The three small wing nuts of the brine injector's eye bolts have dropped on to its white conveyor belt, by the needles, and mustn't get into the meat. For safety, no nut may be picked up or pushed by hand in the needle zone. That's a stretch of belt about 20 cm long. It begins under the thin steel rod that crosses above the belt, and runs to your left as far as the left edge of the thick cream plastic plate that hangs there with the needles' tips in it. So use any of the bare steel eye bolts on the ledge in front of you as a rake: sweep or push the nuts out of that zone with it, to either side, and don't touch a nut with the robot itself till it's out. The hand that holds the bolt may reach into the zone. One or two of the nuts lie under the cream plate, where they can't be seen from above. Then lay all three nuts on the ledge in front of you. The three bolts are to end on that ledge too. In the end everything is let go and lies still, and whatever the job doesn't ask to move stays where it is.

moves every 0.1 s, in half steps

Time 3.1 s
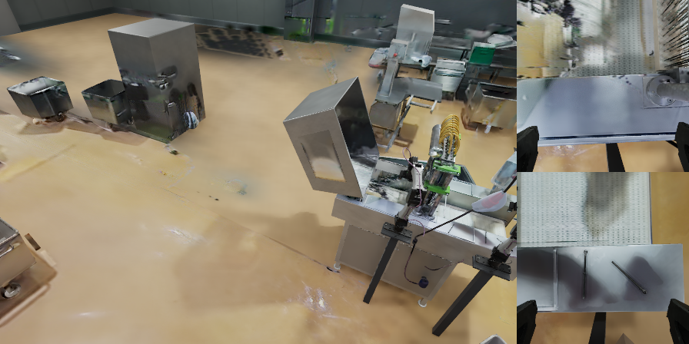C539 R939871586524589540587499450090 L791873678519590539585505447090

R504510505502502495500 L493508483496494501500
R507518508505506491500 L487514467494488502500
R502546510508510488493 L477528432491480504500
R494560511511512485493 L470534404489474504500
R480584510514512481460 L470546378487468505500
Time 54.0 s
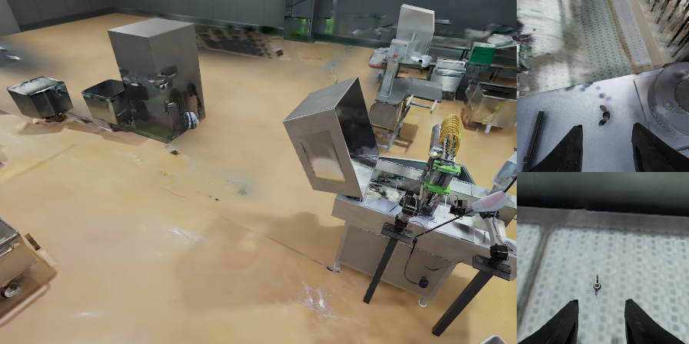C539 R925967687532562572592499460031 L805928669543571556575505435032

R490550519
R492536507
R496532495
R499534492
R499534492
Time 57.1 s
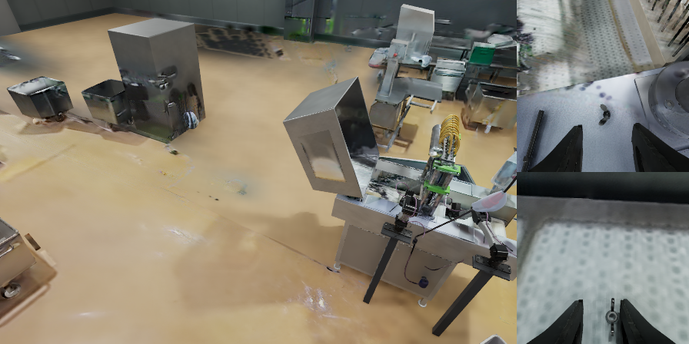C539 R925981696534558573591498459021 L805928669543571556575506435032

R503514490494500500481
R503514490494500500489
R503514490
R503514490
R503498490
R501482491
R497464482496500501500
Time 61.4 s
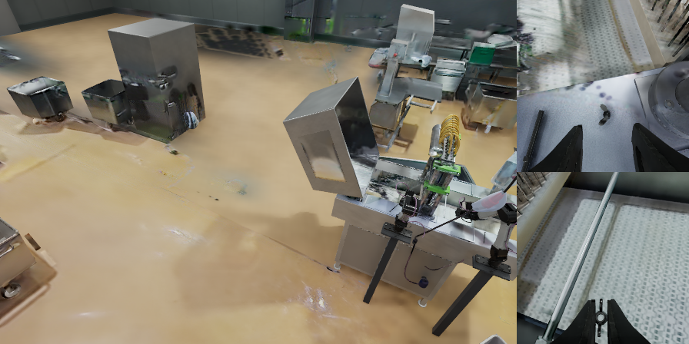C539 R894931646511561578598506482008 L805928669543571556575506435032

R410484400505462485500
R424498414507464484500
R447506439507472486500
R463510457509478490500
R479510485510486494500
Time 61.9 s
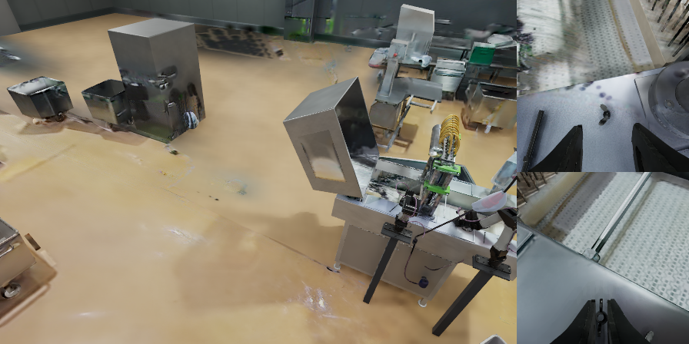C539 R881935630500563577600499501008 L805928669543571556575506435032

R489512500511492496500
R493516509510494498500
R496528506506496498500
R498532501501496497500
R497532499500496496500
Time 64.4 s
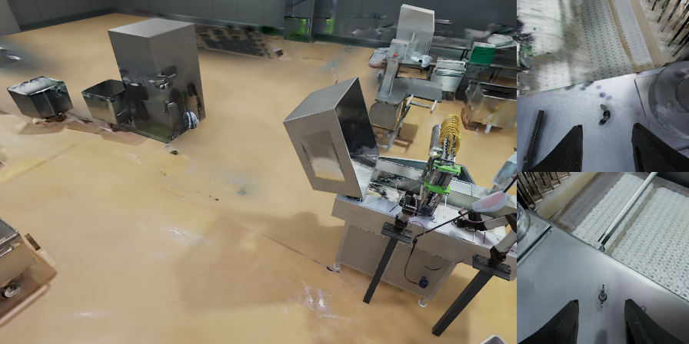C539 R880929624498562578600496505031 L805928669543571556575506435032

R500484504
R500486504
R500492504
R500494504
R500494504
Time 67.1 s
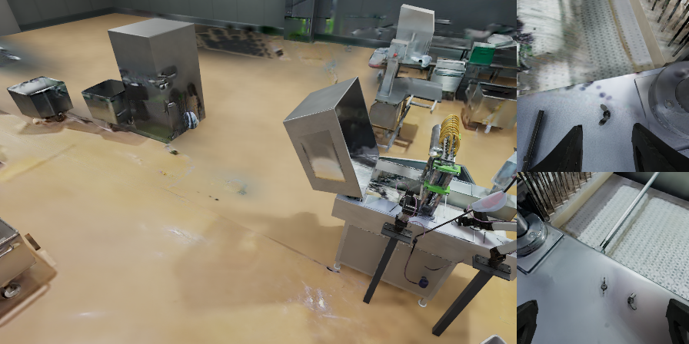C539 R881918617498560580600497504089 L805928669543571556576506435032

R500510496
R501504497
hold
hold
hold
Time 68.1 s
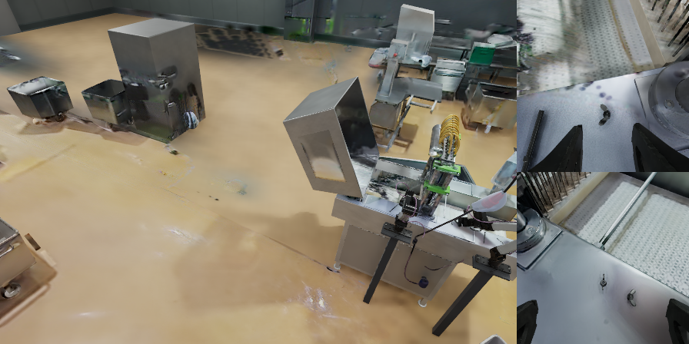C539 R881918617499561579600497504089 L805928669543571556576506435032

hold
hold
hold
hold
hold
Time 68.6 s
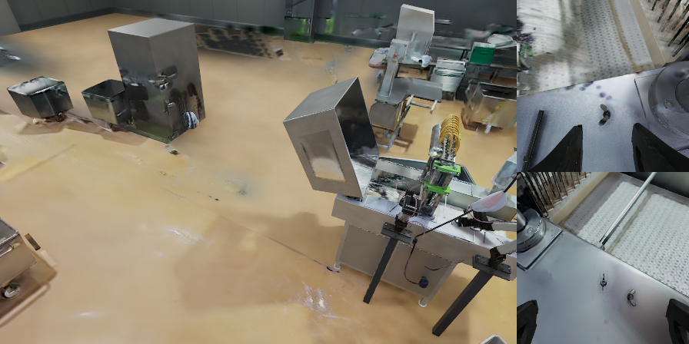C539 R881918617499561579600497504089 L805928669543571556576506435032

done
